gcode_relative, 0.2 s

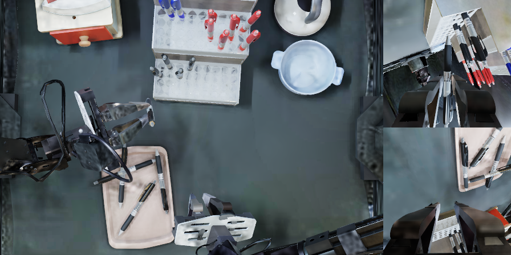R -122 -22 107, 40 32 -86, 3 93 36, 20. L 46 81 160, 37 -88 -30, 89 24 39, 9. Camera 1 1 852, 2 -1 -100, 1 -100 1

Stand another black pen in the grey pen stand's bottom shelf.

T1 G91 G1 X-14.5 Y-0.9 Z-2.5 A-5.8 B-2.2 C5.6 S19.3
T2 G91 G1 X10.1 Y-2.9 Z-0.2 A-4.8 B4.8 C5.0 S0.0
